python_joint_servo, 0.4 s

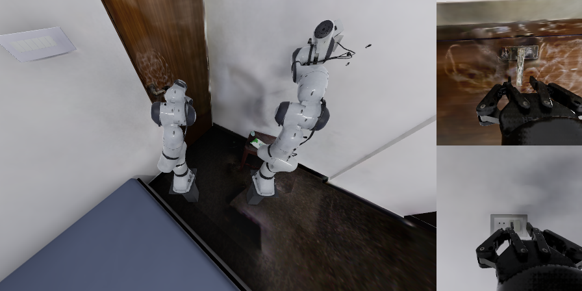R joints -32 -11 9 -91 -16 149 16, 608 -629 873, 79 -51 -35, 55 84 0, 39. L joints 72 -20 -62 -130 106 138 -46, 611 557 549, 57 82 0, 1 -1 100, 54. Camera -457 5 1114, 62 4 -79, 4 -100 -2
right.servo_j([-0.566, -0.187, 0.149, -1.581, -0.284, 2.593, 0.287])
right.gripper.move(0.039)
left.servo_j([1.260, -0.349, -1.077, -2.261, 1.845, 2.405, -0.798])
left.gripper.move(0.054)

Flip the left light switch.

right.servo_j([-0.573, -0.141, 0.159, -1.537, -0.309, 2.595, 0.310])
right.gripper.move(0.000)
left.servo_j([1.219, -0.408, -1.042, -2.295, 1.801, 2.436, -0.784])
left.gripper.move(0.066)
